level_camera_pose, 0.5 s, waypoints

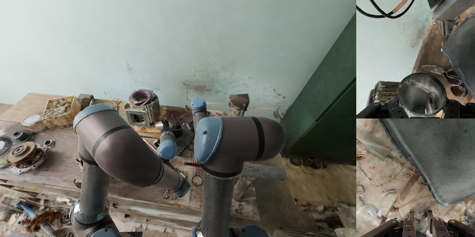R 163 865 661, 20 98 10, -43 0 90, 24. L -69 761 653, -9 47 88, 26 86 -43, 66. Camera 905, 0 73 68, 100 0 0
R541716415520598510457500590024 L483690413491547588526586457066

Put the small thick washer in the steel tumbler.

R518690410472595513457476587000 L483690413491547588526586457026
